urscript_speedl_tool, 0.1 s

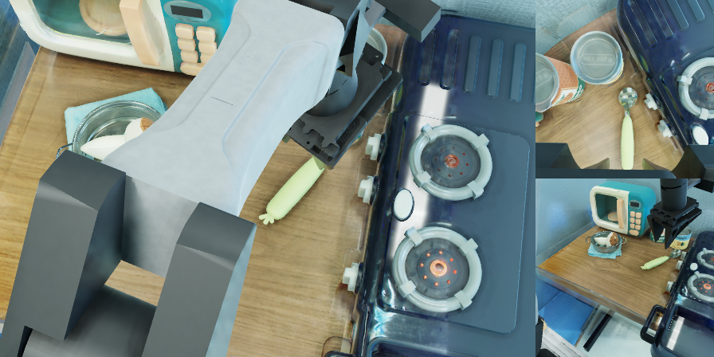R 35 675 324, 18 96 22, 76 1 -65, 40. Camera 756, 0 92 40, 100 0 0

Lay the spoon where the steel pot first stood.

speedl(in_tool([0.003, 0.001, 0.016, 0.00, 0.00, 0.00]), a=5)
rq_move(114)
